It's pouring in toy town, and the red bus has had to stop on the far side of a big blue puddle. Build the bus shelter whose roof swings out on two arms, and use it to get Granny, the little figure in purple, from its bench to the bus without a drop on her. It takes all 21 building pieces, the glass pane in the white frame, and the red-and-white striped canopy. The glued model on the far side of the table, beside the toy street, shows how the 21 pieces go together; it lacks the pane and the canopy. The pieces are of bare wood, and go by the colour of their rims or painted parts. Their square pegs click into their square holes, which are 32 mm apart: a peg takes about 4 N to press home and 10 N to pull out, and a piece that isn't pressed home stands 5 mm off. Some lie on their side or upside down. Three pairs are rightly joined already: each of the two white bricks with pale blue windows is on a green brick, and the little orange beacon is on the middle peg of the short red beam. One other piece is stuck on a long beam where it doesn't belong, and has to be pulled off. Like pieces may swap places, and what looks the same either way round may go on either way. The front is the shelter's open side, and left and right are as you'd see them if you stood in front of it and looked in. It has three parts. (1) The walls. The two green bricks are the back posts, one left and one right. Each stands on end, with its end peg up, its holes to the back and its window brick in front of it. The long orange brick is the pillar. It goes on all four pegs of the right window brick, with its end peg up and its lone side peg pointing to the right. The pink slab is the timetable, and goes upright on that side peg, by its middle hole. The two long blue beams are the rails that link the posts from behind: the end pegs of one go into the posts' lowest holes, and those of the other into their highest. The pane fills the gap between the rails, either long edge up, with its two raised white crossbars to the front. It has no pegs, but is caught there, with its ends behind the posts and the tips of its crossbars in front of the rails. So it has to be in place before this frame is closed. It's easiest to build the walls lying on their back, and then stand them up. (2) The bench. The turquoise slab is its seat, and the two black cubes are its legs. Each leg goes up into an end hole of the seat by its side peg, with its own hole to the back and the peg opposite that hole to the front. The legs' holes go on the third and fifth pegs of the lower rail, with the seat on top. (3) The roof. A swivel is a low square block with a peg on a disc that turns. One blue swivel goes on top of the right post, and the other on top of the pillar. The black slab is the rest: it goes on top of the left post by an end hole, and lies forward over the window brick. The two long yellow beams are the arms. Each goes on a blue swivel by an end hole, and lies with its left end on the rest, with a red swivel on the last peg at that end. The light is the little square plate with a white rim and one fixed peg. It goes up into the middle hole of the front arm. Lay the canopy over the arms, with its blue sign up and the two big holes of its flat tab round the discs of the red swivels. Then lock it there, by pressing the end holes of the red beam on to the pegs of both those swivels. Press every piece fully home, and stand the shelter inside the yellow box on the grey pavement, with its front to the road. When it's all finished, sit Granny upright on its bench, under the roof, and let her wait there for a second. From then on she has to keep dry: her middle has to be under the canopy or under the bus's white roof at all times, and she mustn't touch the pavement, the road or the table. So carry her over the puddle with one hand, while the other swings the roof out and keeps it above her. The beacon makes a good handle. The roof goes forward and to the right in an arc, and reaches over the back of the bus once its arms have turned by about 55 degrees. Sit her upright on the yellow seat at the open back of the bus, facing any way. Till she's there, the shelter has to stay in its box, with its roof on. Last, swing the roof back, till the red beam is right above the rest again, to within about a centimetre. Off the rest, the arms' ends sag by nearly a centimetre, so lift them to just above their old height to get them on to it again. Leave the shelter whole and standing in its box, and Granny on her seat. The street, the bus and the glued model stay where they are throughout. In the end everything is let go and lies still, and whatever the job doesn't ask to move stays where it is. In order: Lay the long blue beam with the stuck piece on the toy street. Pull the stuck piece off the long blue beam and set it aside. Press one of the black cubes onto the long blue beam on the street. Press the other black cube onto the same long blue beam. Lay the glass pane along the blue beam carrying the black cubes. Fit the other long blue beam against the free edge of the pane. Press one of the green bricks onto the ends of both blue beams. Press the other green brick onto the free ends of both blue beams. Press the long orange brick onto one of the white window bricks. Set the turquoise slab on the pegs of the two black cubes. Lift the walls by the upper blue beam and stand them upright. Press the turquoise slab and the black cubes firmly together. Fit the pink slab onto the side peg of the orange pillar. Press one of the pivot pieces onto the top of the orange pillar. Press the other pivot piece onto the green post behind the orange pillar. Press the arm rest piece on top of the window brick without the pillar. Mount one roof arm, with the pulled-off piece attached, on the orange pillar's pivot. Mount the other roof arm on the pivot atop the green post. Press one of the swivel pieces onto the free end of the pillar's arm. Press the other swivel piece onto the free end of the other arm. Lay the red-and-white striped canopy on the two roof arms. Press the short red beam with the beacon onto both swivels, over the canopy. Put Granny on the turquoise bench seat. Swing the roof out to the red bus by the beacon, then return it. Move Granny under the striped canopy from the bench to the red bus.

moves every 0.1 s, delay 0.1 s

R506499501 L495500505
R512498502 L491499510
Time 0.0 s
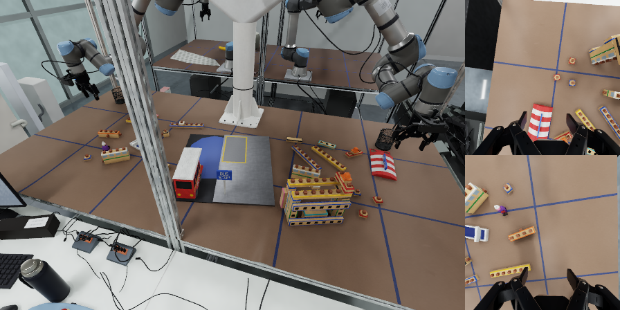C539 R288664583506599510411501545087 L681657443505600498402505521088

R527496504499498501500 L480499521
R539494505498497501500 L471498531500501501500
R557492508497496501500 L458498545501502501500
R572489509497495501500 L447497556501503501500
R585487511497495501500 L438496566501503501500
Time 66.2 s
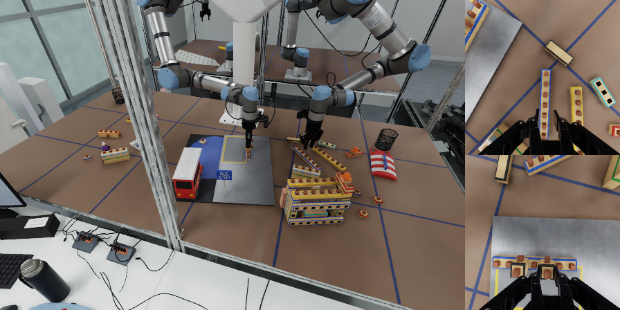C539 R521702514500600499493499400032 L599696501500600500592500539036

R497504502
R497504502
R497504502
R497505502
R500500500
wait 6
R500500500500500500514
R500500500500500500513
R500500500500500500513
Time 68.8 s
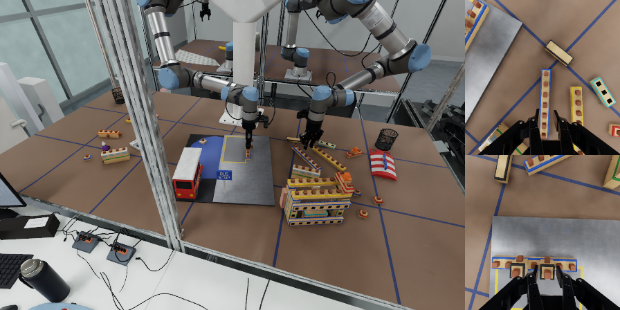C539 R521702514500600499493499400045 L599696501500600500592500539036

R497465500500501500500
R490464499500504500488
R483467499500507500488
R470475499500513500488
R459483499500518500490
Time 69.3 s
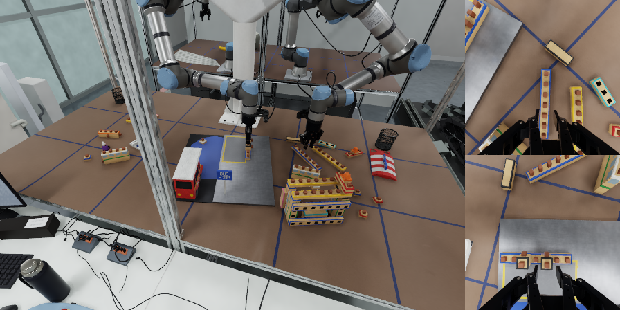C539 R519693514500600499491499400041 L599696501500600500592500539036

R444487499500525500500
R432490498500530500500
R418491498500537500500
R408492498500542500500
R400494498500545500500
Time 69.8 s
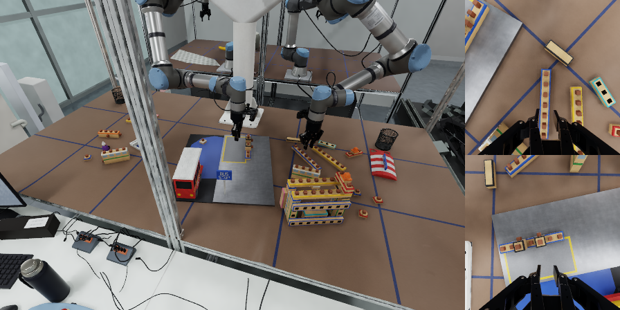C539 R503690514500600499465499406033 L599696501500600500592500539036

R395496499500548500500
R393497499500549500500
R392498499500549500500
R392498499500549500500
R392499498500549499500
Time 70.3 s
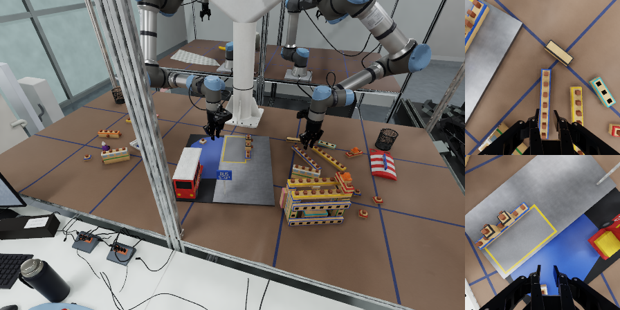C539 R472689514500600499425499434033 L599696501500600500592500539036

R392499498500550499500
R391499499500550499500
R391499499500550499500
R391499499500550500500
R393502499500549500500
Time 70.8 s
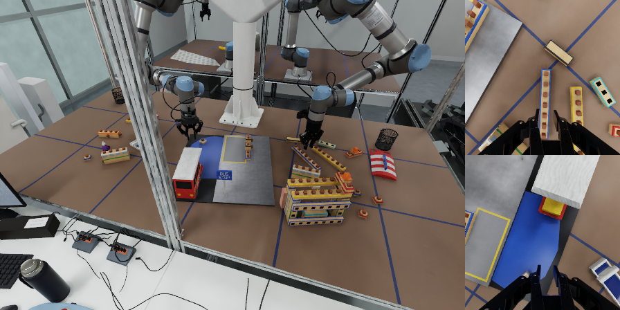C539 R440689513500600500402500480033 L599696501500600500592500539036

R394505499500548500500
R401510499500545500500
R407514499500543500500
R417517499500538500500
R425518500500534500500
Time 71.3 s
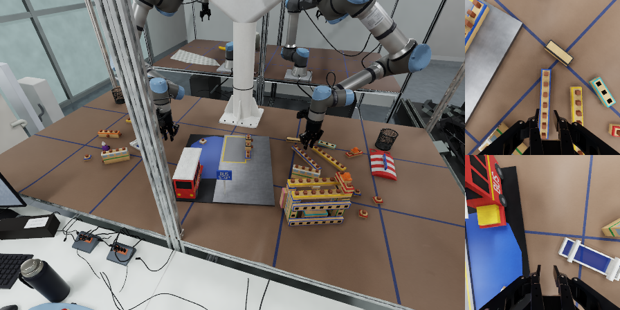C539 R410691513500600500404500528033 L599696501500600500592500539036

R437516500500528500500
R447515500500524500500
R459511500500518500500
R469509500500514500500
R479506500500509500500
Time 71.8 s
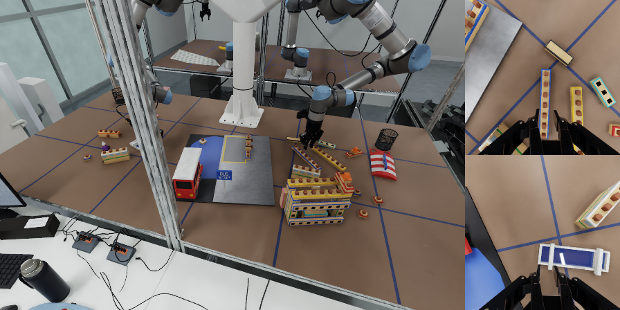C539 R392696513500600500416500554033 L599696501500600500592500539036

R487503500500505500500
R492502500
R495500500
R496500500
R497500500
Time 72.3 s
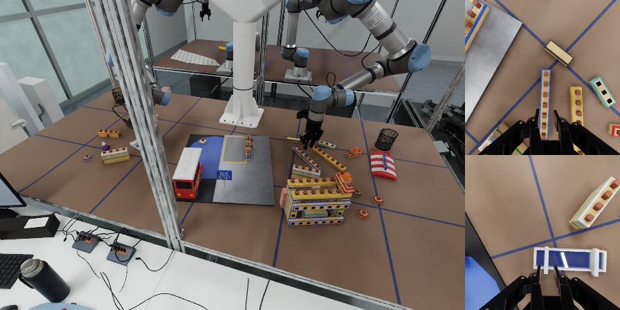C539 R389697513500600499419500558033 L599696501500600500592500539036

R497500500
hold
hold
hold
hold
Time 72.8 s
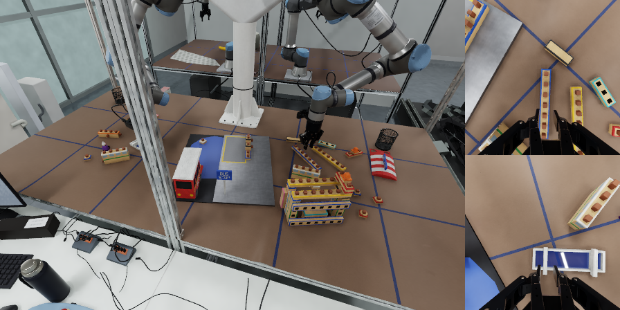C539 R388697513500600500419500559033 L599696501500600500592500539036

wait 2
R502507500
R503514500
R503522500501500499500
R504528500
R504527500
R504524500
R503520500
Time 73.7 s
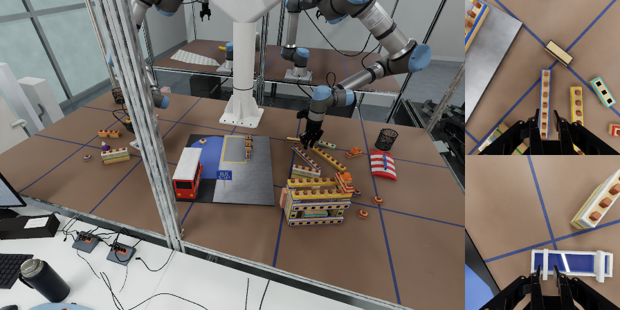C539 R388703513500600500419500559033 L599696501500600500592500539036

R503517500
R503513500
R503510500
R502505500500500500466
R502502500500500500466
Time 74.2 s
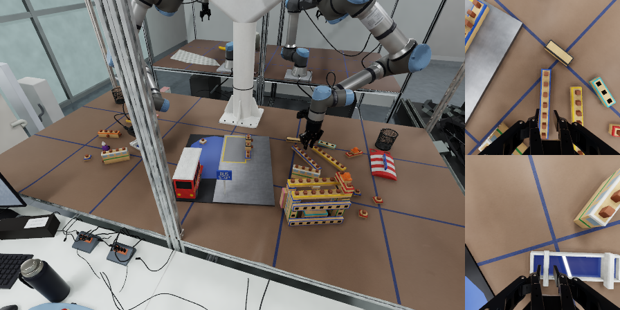C539 R388707513500600500419500559033 L599696501500600500592500539036

R502500500500500500466
R502500500
R502500500500500500477
R502500500500500500487
R502500500500500500487
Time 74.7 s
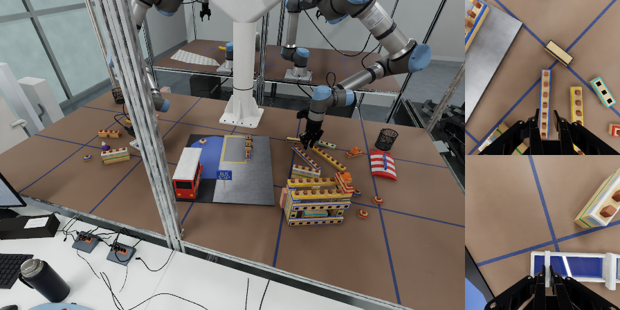C539 R388708513500600500419500559012 L599696501500600500592500539036

R502500499500500500487
hold
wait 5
R499493501
R499486501
R505477500500501500490
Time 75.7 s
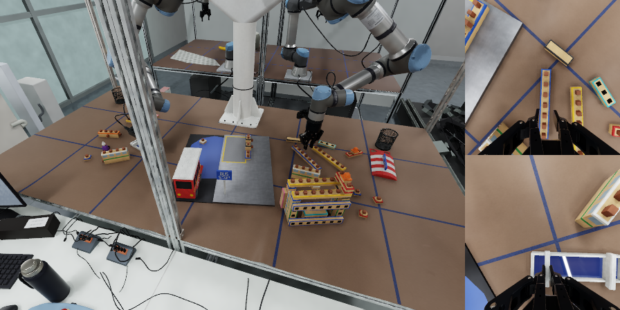C539 R389708513500600501419500559012 L599696501500600500592500539036

R511469499499502500490
R525467498499505500490
R538467497499508500490
R557464496499512500490
R573462495500514500490
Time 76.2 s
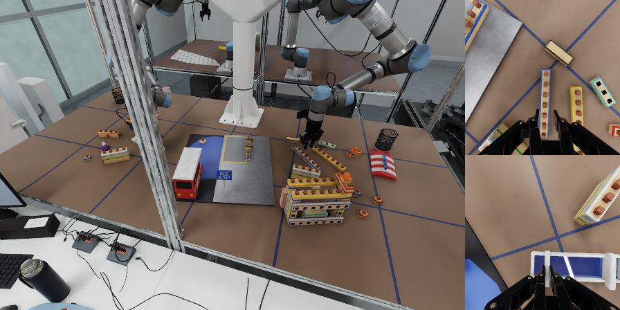C539 R394700512500600500422500562012 L599696501500600500592500539036

R587461495500517500490
R595461495500518500490
R602466494500519500490
R606471494500520500490
R608479494499521500490
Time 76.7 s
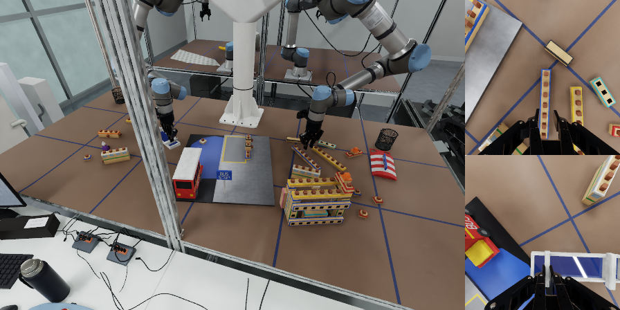C539 R419689510500600500434500575012 L599696501500600500592500539036

R610485494499521500490
R611491494499521500490
R611495495500521500490
R612497495500522500490
R612498494500522500490
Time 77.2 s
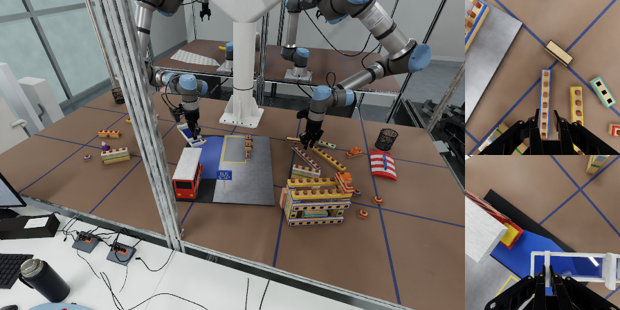C539 R452685508500600500451500587012 L599696501500600500592500539036

R612499494500522500490
R612499494500522500490
R612499494500521500490
R612499494500521500490
R612498494499521500490
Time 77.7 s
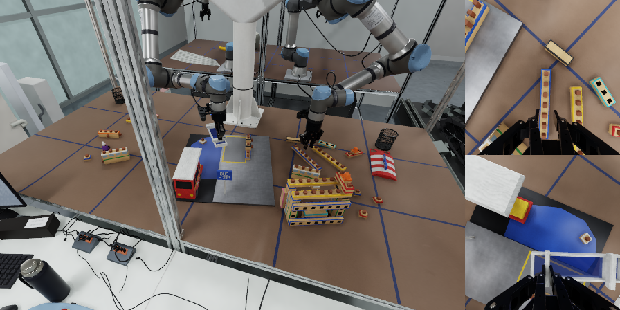C539 R485685506500600500472500596012 L599696501500600500592500539036

R612498494499521500490
R607498495499521500490
R601499495499520500490
R588505496500517500490
R577511496500515499490
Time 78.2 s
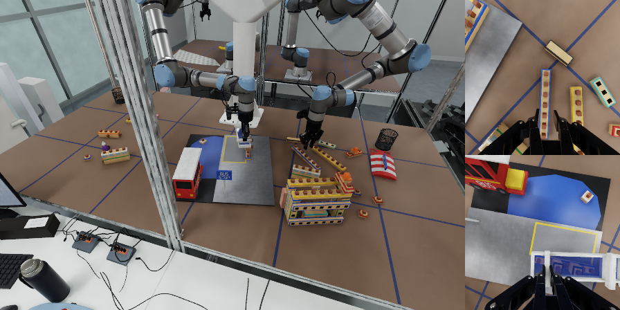C539 R517685504499600499494501600012 L599696501500600500592500539036

R560524497500511499490
R547535498500509499490
R532543499500506500490
R520548499500504500490
R512542500
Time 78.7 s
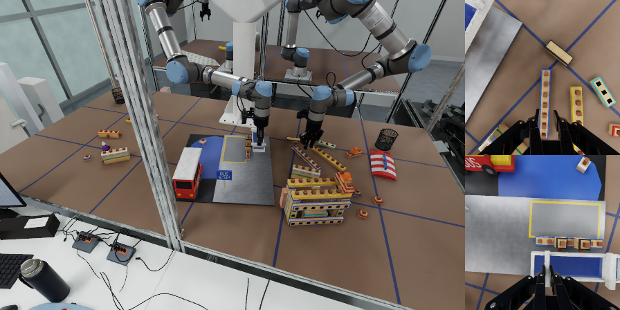C539 R534693503499600499506501600012 L599696501500600500592500539036

R506535500
R504523500
R502513500
R502507500
R502503500
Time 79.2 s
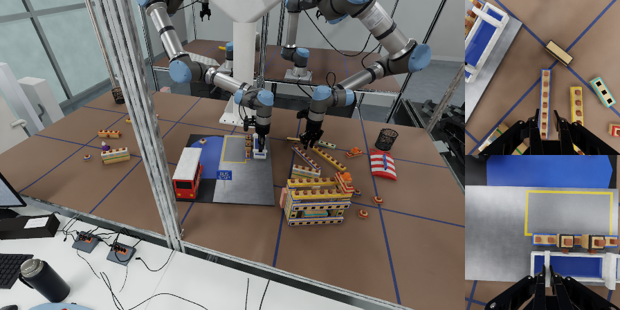C539 R536702503499600500507501600012 L599696501500600500592500539036

hold
hold
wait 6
R499503500 L500500500500497500500
R498506500500500499490 L500500500500493500500
R496507501 L500500500500485500500
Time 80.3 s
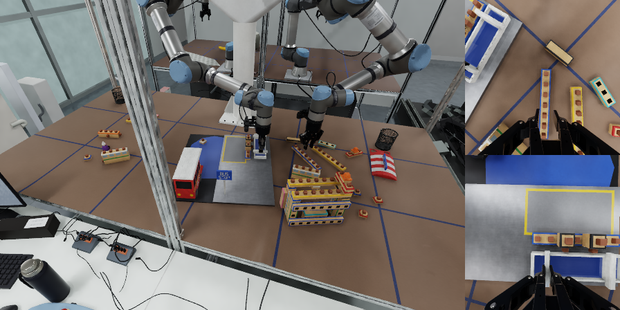C539 R537703503499600499507501600012 L599696501500600500592500540036

R494508501 L500500500500478500500
R491508502 L500500500500468500500
R490506501 L500500500500460500500
R490504501 L500500500500453500500
R490503500 L500500500500448500500
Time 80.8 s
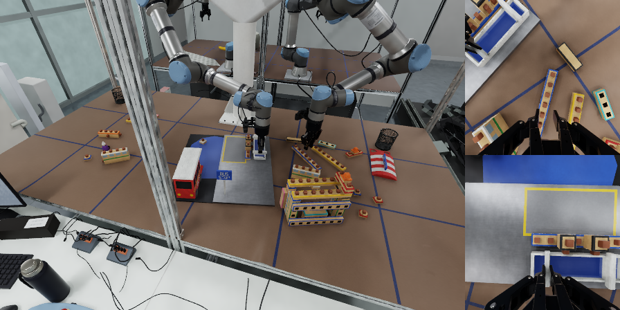C539 R536704503500600499507501600012 L600696501500600500579500562036

R489503499 L500500500500445500500
R489502499 L500500500500444500500
R490503499 L499500500500443500500
R491503499 L499500499500443500500
R493502499501500500514 L499500499500443500500
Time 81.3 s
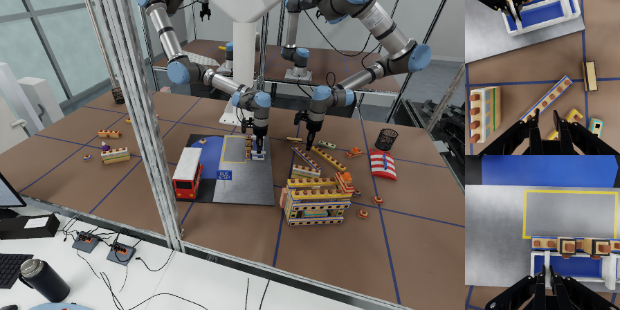C539 R534705503500600499507501600012 L600696501500600500533500594036

R494502499501500500513 L499500499500443500500
R495502500501500500513 L499500499500443500500
R495502500501500500513 L499500499500443500500
R496495500500500500510 L499500499500443500500
R497487500 L500500499500443500500
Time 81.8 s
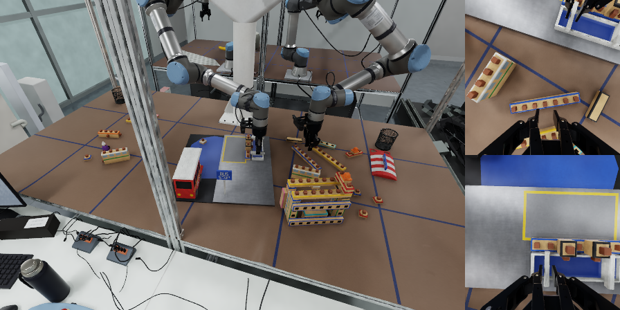C539 R533705503501600500507500600026 L600696501500600500474500597036

R498471499500500500527 L500500499500443500500
R499457500500500500527 L500500499500443500500
R499445500500500500528 L500500499500443500500
R499438500500500500528 L500500499500443500500
R493442500500499500517 L500500498500443500500
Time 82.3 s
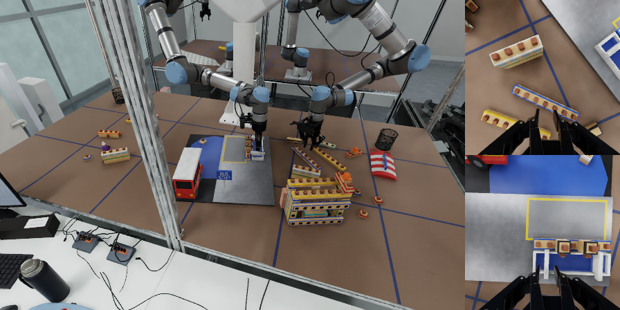C539 R532696503501600500507500600043 L600696501500600500425500566036

R487448500 L500500498500443500500
R473462499 L500500498500443500500
R460474499500498500500 L500501499500443500500
R440485498500497500500 L500501499500447500500
R424492498500495500500 L500501499500450500500
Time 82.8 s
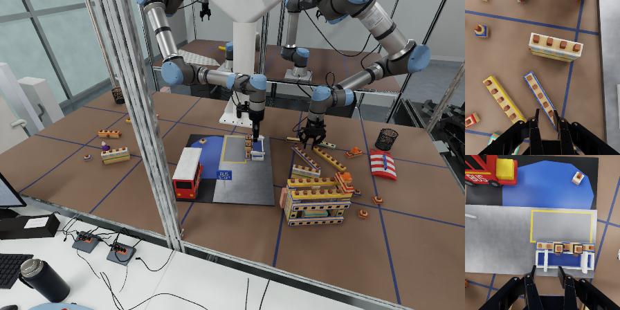C539 R526682503501600500506500600053 L600696500500600500401500512036

R409496498500494500500 L500500499500457500500
R400498497500494501500 L500500499500463500500
R394498497500494501500 L500500499500472500500
R390499497500493500500 L500500499500479500500
R389499497499493500500 L499500499500487500500
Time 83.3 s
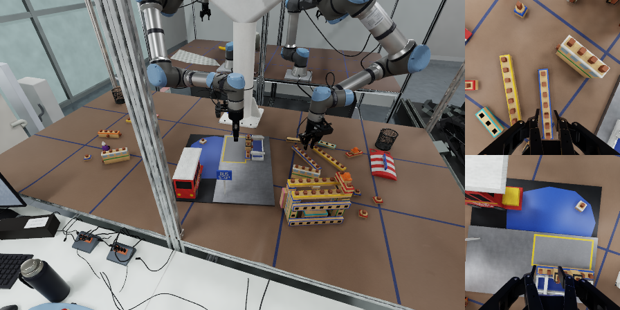C539 R500681502500600500500500600053 L600696500500600500405500469036

R388499498499493500500 L499500499500492500500
R388499498499493500500 L499500499500496500500
R388499498500493500500
R388499497500493500500
R388499497500493500500
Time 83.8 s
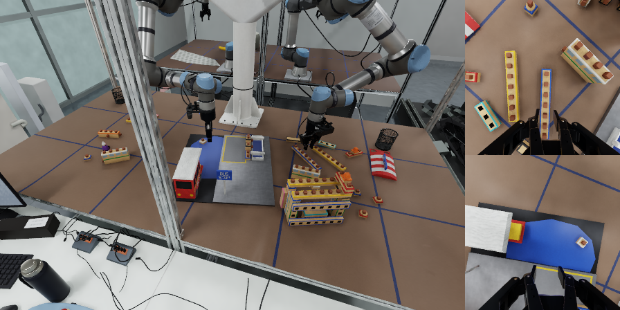C539 R466681502500600500493500600053 L600696500500600500408500461036

R388499497500493500500
R389499497500493500500
R389499497500494500500
R389499496499494500500
R389499496499494500500
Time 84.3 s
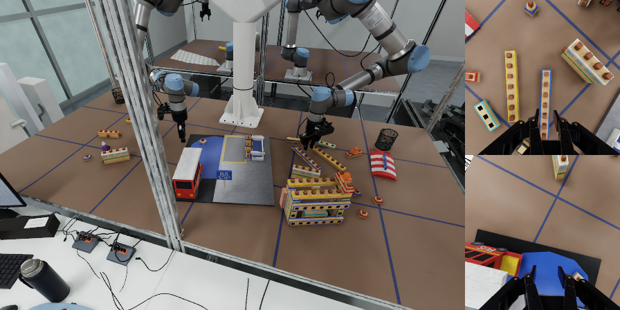C539 R432681501500600501486499599053 L600696500500600500408500461036

R388499496499493500500
R388501497500493500500
R388503497500493500500
R388508497500493500500
R388511497500493500500
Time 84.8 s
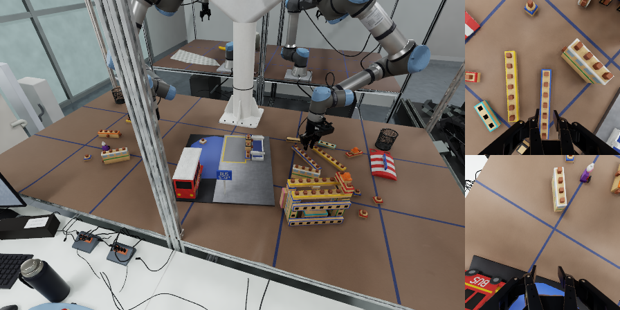C539 R398681500500600500479500598053 L600696500500600500408500461036

R389514497500493500500
R389517497500493500500
R395517497500494500500
R401517497500494500500
R415515497500495500500
